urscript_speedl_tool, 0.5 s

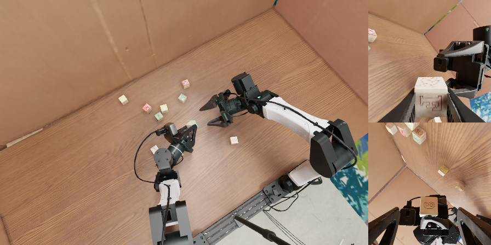R 88 794 279, -87 45 -20, 47 64 -60, 67. L 30 803 234, 55 9 83, 59 -75 -31, 30. Camera 958, 0 95 30, 100 0 0

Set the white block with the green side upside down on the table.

speedl(in_tool([0.004, 0.114, -0.061, -0.56, 0.97, -0.50]), a=5) # right
rq_move(66) # right
speedl(in_tool([-0.100, -0.008, -0.066, 0.83, -0.59, 0.15]), a=5) # left
rq_move(207) # left
